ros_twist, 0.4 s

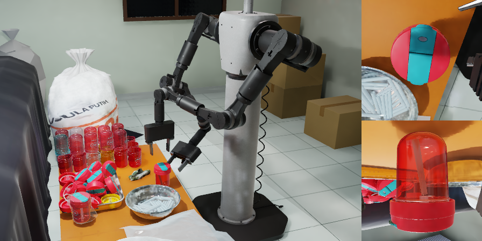R 365 -17 85, 78 38 -50, -44 90 1, 80. L 445 2 193, 0 -1 -100, -99 -15 0, 80. Camera 954 1676 987, -33 -88 -34, -94 35 0

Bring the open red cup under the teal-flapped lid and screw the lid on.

finished: true
